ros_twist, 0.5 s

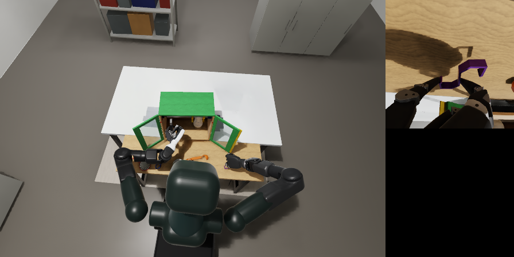R 382 -256 33, 50 10 -86, -20 98 -1, 30, tips 21 68 204, 17 119 202, 3 69 135, -20 76 137, -43 84 138. L 522 149 202, 86 50 -10, 49 -86 -16, 17, tips 7 92 184, 9 132 180, 20 97 133, 42 104 129, 65 111 125. Camera -82 -16 1277, 49 2 -87, 9 -100 2

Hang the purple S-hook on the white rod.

right_twist: {linear: {x: 0.000, y: 0.000, z: 0.000}, angular: {x: 0.00, y: 0.00, z: 0.00}}
right_gripper: {position: 0.000}
right_thumb: {thumb_x: 0.000, thumb_y: 0.000, thumb_z: 0.000}
right_index: {index_x: 0.000, index_y: 0.000, index_z: 0.000}
right_middle: {middle_x: 0.000, middle_y: 0.000, middle_z: 0.000}
right_ring: {ring_x: 0.000, ring_y: 0.000, ring_z: 0.000}
right_little: {little_x: 0.000, little_y: 0.000, little_z: 0.000}
left_twist: {linear: {x: 0.016, y: -0.002, z: 0.014}, angular: {x: -0.08, y: -0.02, z: 0.02}}
left_gripper: {position: 0.000}
left_thumb: {thumb_x: 0.000, thumb_y: 0.000, thumb_z: 0.000}
left_index: {index_x: 0.000, index_y: 0.000, index_z: 0.000}
left_middle: {middle_x: 0.000, middle_y: 0.000, middle_z: 0.000}
left_ring: {ring_x: 0.000, ring_y: 0.000, ring_z: 0.000}
left_little: {little_x: 0.000, little_y: 0.000, little_z: 0.000}
